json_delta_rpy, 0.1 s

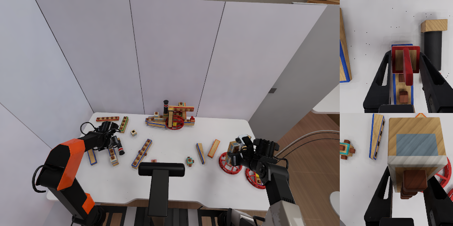R 244 -328 193, 68 19 -71, 26 -97 -2, 31. L 338 331 67, 43 25 -86, 48 -88 -2, 31. Camera -100 -13 808, 70 -1 -72, 3 -100 4

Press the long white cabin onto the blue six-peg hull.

{"right": {"position": {"x": -0.3, "y": -0.6, "z": 0.0}, "grip": 0.00}, "left": {"grip": 0.00}}
